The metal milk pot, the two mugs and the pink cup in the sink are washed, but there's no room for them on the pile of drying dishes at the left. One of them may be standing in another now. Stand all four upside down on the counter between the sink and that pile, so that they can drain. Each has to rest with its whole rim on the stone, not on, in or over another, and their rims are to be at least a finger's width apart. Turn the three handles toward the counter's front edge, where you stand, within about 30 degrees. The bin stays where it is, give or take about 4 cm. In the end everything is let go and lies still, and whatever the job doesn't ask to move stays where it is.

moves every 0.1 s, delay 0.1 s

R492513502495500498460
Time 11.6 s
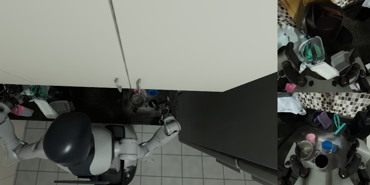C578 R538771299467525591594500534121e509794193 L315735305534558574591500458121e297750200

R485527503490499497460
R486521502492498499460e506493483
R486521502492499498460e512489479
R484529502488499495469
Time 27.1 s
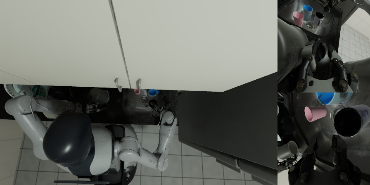C578 R529815291455571555552570452035e536769181 L425783278594533509522462410016e340687271

R512512496492496483500 L484518510508503514490e503490495
R512511496492496483500 L486516510508504513490
R510510497493496483500 L488517509508504512490
R509510497493496482500 L489517508508504512490
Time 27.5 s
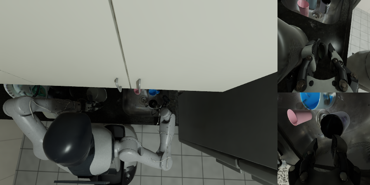C578 R535820290472585545569550448035e542763184 L419791282586550509523476406016e343683269

R508511497492495483500 L491518506507504512490
R507510497492495484500 L493516506507503511490
R504506499495497490500 L496510504504502507490
R501505499496497491500 L498508502503502505490e503500501
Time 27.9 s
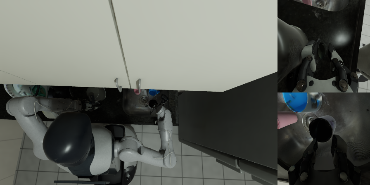C578 R539823289490593535581528448035e547756189 L416797284578561510521489403016e348681269

R504506499496498490500 L498509502504502506490e503501501
R502505499496497491500 L498509502504502505490
R502504499496498493500 L499507500502501504490
R501504500497498493500 L499507499501501503490
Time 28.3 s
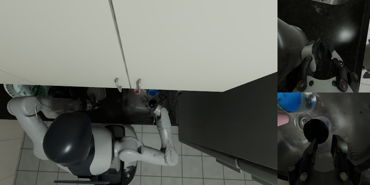C578 R541826288501595530584515449035e549752193 L415800285574566512520495402016e350681270

R501504501497498493500 L500506499502501503490
R500504500497498493500 L499507499502501503490
R501504501497498493500e504495511 L500507499501501503490
R501504500497498493500 L499507499501501503490
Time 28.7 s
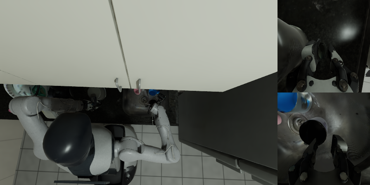C578 R542827288510596526586505450035e551749197 L415802285571569513519499402016e352681270

R500502501498499497500 L500504500
L500502500
hold
hold
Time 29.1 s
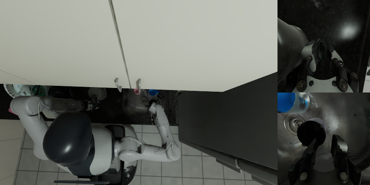C578 R542828289514596524587500451035e552748200 L415803285570570513518500402016e353681270

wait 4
R501510500 L497503499495500501490
R502520501498499500500 L495506498490500503490
R502523501 L494507500491500503490
R504520503 L495506501494500502490
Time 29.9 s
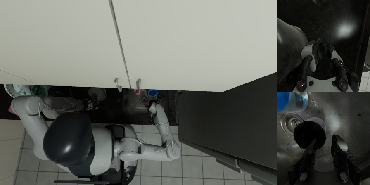C578 R542833288513596523587499452035e552748201 L414805284569572506518492402016e354682271

R502516503 L497506500497500501490
R500514502 L499505500
R500509502 L499503500
R500506501 L499502500
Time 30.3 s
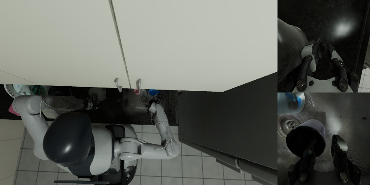C578 R543839289514596522588499452035e551751203 L413807284568574503518488402016e354683272

R500503501500500500465 L500501500500500500530
R499501501500500500465 L500500500500500500530
R499500500500500500477 L499500499500500500525
R499501499500500500493 L499500499500500500507
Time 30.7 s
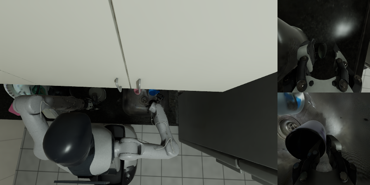C578 R543840289514596523588499452007e551752203 L413807284568574503518488402042e354683272

R499501500500500500493
R499501500500500500493
hold
R498487498501500503493 L489489498
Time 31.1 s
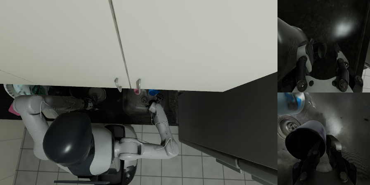C578 R543840290514596523588499452007e551752203 L413807284568574503518488402045e354683271

R495474497503500506493 L478478497
R490459495508499509493e496495466 L473466497499498499540e472472471
R482455490510498512493e486512451 L473460495497498499540e470470463
R475456482511499515494 L490457490493497498540
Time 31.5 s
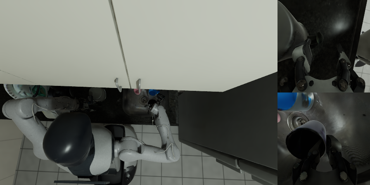C578 R539829288503596529588511453007e550750195 L405798281568573501518485403067e349676264

R474456482512500515494 L506456487490496498540
R474459483513500515493 L524463486487496497531
R473461484513500515494 L536470487486496497517e512488488
R478469487512501514494 L539480489487498498500e513496499
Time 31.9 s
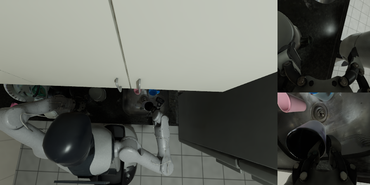C578 R528813281482588543584537459007e540758176 L409782276571570493523468408117e347666253

R483474490511500512494 L537484493488499497500
R487480491509500510494 L532489495490500498500
R488482492508500510494 L532492496490500498500
R487482493509500510494 L535493498489500498500e507510515
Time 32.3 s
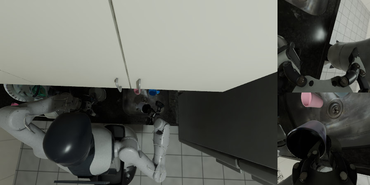C578 R520803277468577554576555466007e529764166 L423776273574565484524451416119e353666254

R489484494509500509494 L532494499489500498500e499513517
R488485494509499510494e481503486 L534492500488499496500
R488485494509499512494e482501487 L536494501487499496500
R492488495508500510494 L529497500490500498500e499519520
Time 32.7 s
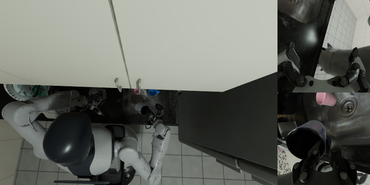C578 R515797274456565562567570475007e520766160 L437773273577558474523437426119e356670260

R493489495508500510494 L529498501489501498500e491525524
R490487495510499513494 L536493503485500495500
R493490497508500510494 L526496503490500496500
R493492497508500510494e490499494 L524498501490500497500e495526519
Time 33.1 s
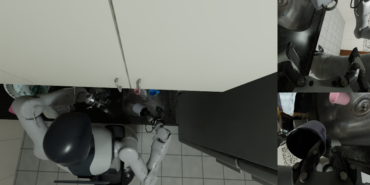C578 R511793272447550568556581485007e514768157 L449771274579551465521425438119e357679269

R490489496510499513494e491498494 L529496502485499497500e493535524
R490490494510499516494 L534493503482498495500
R490490495511498517494 L531495502483499495500
R490489496511498517494 L529497501483499496500
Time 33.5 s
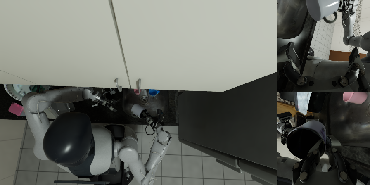C578 R507789270438529572540592497007e509769155 L460769275582539458518413455119e358690276

R490489497511499516494e496501499 L528497501483499496500e504540517
R494493499507499510494e503493496 L517498500490500497500e498529511
R494496497505499509494 L515497500491499497500
R493492497507498510494 L517496501489499497500
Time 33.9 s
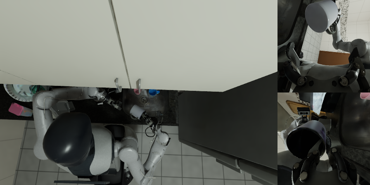C578 R503785268433508574522597509007e507770155 L468768275583527452515405472119e360702282

R493492497507498510494e502499500 L517498499489499497500
R494493499506499508494e506494498 L514499498491499498500
R494495498504499506494 L511499498493500499500
R494495498503499505494 L510499498495500499500
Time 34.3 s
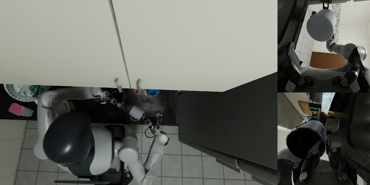C578 R501783267431494572510598518007e507769155 L474768275585518450512402485119e362709283

R496495499503499504494 L508499499496500499500
R497495499503500504494e507493498 L506499498497500499500
R497495500503500504494e510490497 L505499498497500499500
R496497499501499503494 L506499498497500499500
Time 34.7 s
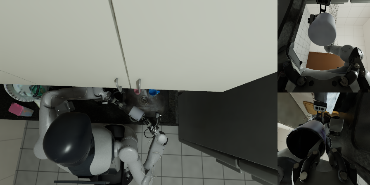C578 R499781267432487572505598522007e507768154 L477767275585515450511401490119e364712284

R496497499502499503494 L506500499497500499500e510500500
R497496499502499502494 L505500499497500499500e510498499
R499497500e506495500 L501502499
R500497501e506495499 L500500500
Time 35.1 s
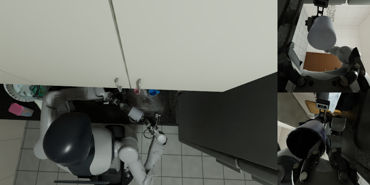C578 R498781266431484571501597523007e509767154 L479767274586511449510401495119e367713284

R500498501
R500498501
R500498501
R500498501
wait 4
L508502495500500499500
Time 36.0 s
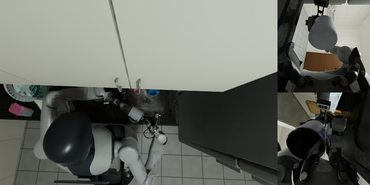C578 R498780266431484571501597523007e510766154 L479767274585511449510401495119e368713284

L516505490499499498500
L520507487498500498500
L519506487499500498500
Re508492498 L516503491
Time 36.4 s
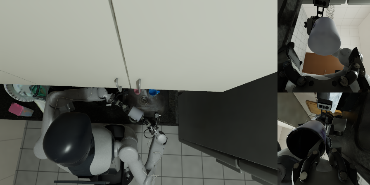C578 R498780266431484571501597523007e511766154 L485769271586509450508400495119e372715284

Re509490498 L512502492
R499502499 L508501496
L505501497
L502501499499500500460e506497499
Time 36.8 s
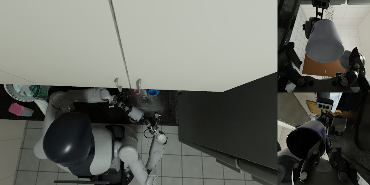C578 R498780266431484570501597523007e512764154 L489770268586508450507400495119e375716283

L501501499499500500460e505497499
L500502500500500501460
L500501501500500501460
L500501500500500500460
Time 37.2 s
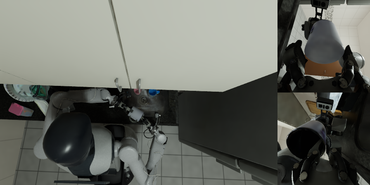C578 R498780266431484571501597523007e513764153 L489769268586508449507400496092e377715283

L500501500501500500460
R500499500500500500528
R500500500500500500528
R500500500500500500522
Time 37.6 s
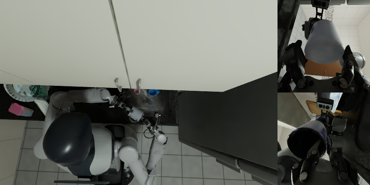C578 R498780266431483571501597524020e513764153 L489770268586509449507400496092e377715283

R500502500500500500505 L501497500
R500501500 L501498500
L501498500
hold
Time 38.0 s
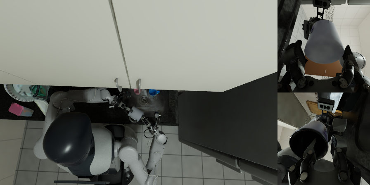C578 R498780266431483571501597524033e513764153 L489770268586509449507400495092e376715283

R512502491 L489499504501499503490
R524504482 L478500509502499505490
R525505484e512482496 L478500511502499505490
R521511501496503495500e519483501 L473503507503500508490
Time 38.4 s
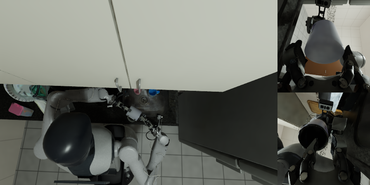C578 R503780262431482570500597525033e514762153 L485770270586512450511401494092e373711283

R520517515492503490500 L466505503504500511490
R521517519492502489500 L463504504505499511490
R519516523494502490500 L464504504505499511490
R517517528494503490500 L464505503505500512490
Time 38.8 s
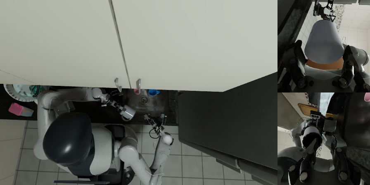C578 R512787267433498574513598515033e521758156 L472771271583527452525404490092e366701281

R516517530494503490500 L463505503505500512490
R509510518496502494500 L475502502503500507490e483486494
R509510518496502494500 L474503501503499508490e482487493
R512516524494503491500 L468504501504499510490
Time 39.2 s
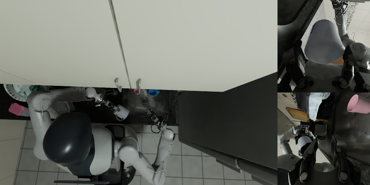C578 R517793277436511576525597507033e528759161 L460773271579541454538409485092e359692277

R514517529494503490500 L463504501505500511490
R512515527494503490500 L463504502505500512490
R511515525493503489500 L462505500504500512490
R510513523494503490500 L463505500504499511490
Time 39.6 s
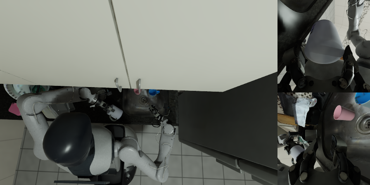C578 R523800287443527578539592496033e533759167 L447775271571555457552417479092e354684272

R509512522494503490500 L463506500505499512490
R509512521493503489500 L462505500505500512490
R507510519494503490500 L465504501504500511490e485487485
R506509518494503490500 L464505500504500511490e485489485
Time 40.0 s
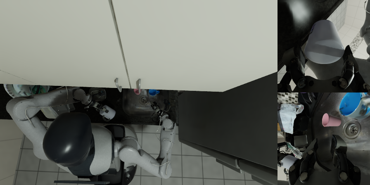C578 R528806295453543577551584484033e539757173 L432778271561569461564428475092e350676266

R507511518493503489500 L464505499505500511490
R505508516494502490500 L468505500504500510490
R504508515494503490500e509497515 L467505501505499511490
R506510515493504488500e510496518 L463507502506499512490
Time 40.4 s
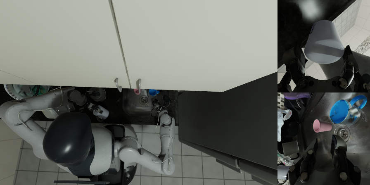C578 R531811301464557574562574473033e543755179 L419780270550579465574440470092e347671260

R503505513495502491500 L471505501504500509490
R503505513494502490500 L471506503505499510490
R506509514491504487500 L466508504506499513490
R501504511494501491500 L475506503504499509490e496495491
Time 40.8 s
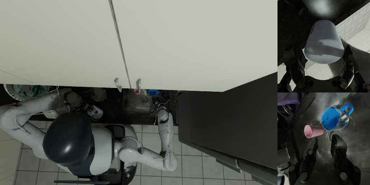C578 R534815306479569570570560462033e547752185 L407783271538588471582454467092e346667254

R501503511495501491500 L478506505505499508490e495496493
R506508512492504488500 L474508507507499510490
R504508514490504486500 L470510508508498513490
R504506513490503485500 L472510509509498512490
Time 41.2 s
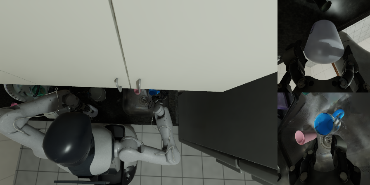C578 R537818310493578562576545452033e552746196 L397786273525595480588469465092e347665251

R502503508494501490500 L483506505505499507490
R504502507495501490500 L485506505504499507490
R505506507493503490500e498439557 L484508507506498508490
R506504506493500488500 L486507506505499507490
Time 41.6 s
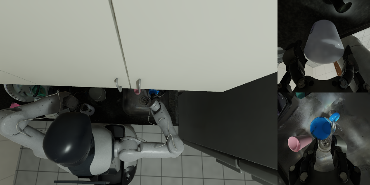C578 R538820314507583555578530444033e555731212 L390789276515598488592482465092e350663249

R502506504493500490500 L488506504504499506490e503500501
R502508501493501492500 L490506506504499506490e502501502
R502505504495501493500 L493506503503499504490
R501505503496501494500 L494506502503500504490
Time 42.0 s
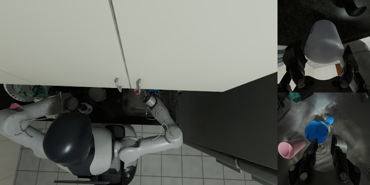C578 R539822315519586547580514441033e552719228 L386791278507600495593492465092e353662249

R500503501497501496500 L494504501502500503490
R500504501497501497500 L496504500501500502490
R502504501497501496500e491491519 L496505501502499503490
R502505502497501495500e489490523 L495506501502499503490
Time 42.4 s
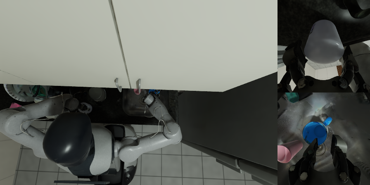C578 R540823316525587543579507439033e550717234 L385793279504600498594496465092e354662249

R501505502496501494500 L496505500502500503490
R501505501496501495500 L496505501502499503490
R499503501498500497500 L498503500
L498502499
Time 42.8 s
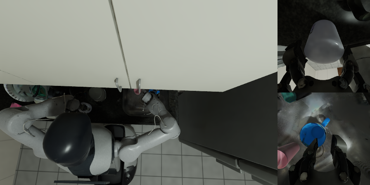C578 R540825317531587538578499438033e546715241 L384794280501600501594500466092e356663250

L498501499
L498501500
L498501500
L498500500
hold
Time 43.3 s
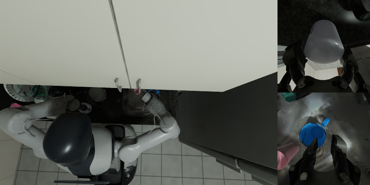C578 R540825317532587538578498438033e546715242 L384795279500600501594500466092e356663251

hold
R502510500501501500500 L499504500
R503520500502501500500 L499509500500500499490
R503526499502501500500 L499511500
R502525499 L499510499
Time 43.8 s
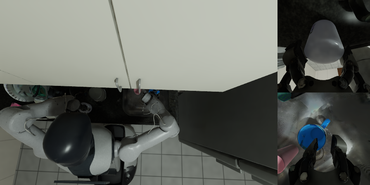C578 R541829317532586540578500437033e545717244 L384797279501600501594500466092e356664252

R502520500 L500508500
R502516500 L500507501
R501510501 L500504501
R500506500 L500502501
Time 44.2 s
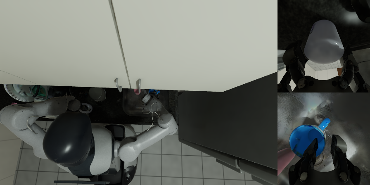C578 R542837317533586540577500437033e544721247 L384800279501600501594499466092e357665255

R500503501500500500466 L500501501500500499528
R500501501501500500466e497497503 L499501501500500499528
R500500501501500500478 L500500501500500500525
R500500499500499500493 L500500501500500500507
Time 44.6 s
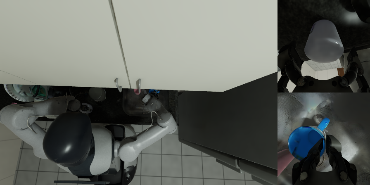C578 R542838318533585541577501436007e543722248 L384800279501600501594499466116e357666255

R500500499499499500493
R500500499500500500493
hold
R499487499504499500493 L500496500
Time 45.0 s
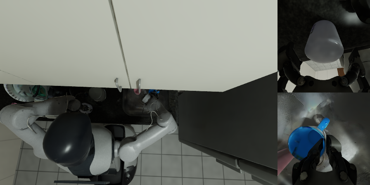C578 R542838318533585541578500437007e544721247 L384800280501600501594499466119e357666255

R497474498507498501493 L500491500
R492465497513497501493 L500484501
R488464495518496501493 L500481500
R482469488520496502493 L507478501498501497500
